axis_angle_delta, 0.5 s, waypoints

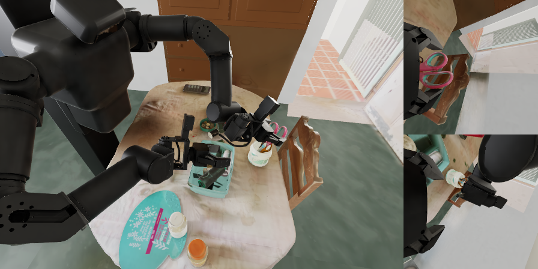R 482 -22 179, 87 46 -18, 48 -72 50, 107. L 624 183 155, 66 61 -43, 67 -74 -2, 95. Camera 543 -421 695, -25 64 -73, 93 38 1

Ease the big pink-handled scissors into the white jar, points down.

right position: 0.0 0.0 0.0; rotation: -0.34 0.93 0.13 0.1; gripper: 10.7
left position: 0.0 0.0 0.0; gripper: 10.7
